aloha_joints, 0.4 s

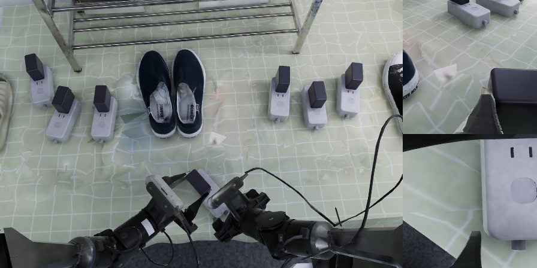R joints 69 80 -24 -51 21 79, 144 -82 31, 38 25 -89, 59 -81 2, 73. L joints -67 90 -16 -20 -54 8, 187 -4 110, 59 -74 -32, -79 -61 -3, 56. Camera -3 -6 854, 39 -2 -92, -7 -100 0
[-1.178, 1.567, -0.278, -0.349, -0.943, 0.147, 0.55, 1.211, 1.402, -0.426, -0.889, 0.373, 1.381, 0.73]

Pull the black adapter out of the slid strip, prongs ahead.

[-1.109, 1.458, -0.287, -0.285, -0.692, 0.399, 0.49, 1.187, 1.195, -0.497, -0.573, 0.587, 1.091, 0.73]
